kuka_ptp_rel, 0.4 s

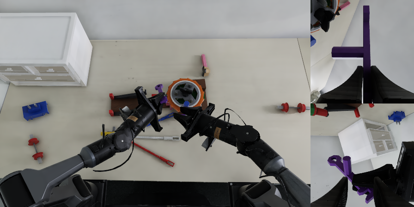R joints 31 64 -36 -90 -26 -83, 240 -43 271, 48 79 -38, -73 60 32, 28. L joints -52 75 -43 -63 -17 -72, 296 20 277, 77 -54 -34, 58 37 72, 8. Camera -11 4 989, 37 5 -93, 2 -100 -4

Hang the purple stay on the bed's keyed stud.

R: GRIP(29.1)
L: PTP_REL {A1 -2.26, A2 -2.14, A3 1.03, A4 -2.67, A5 -0.55, A6 -3.26}
L: GRIP(0.0)
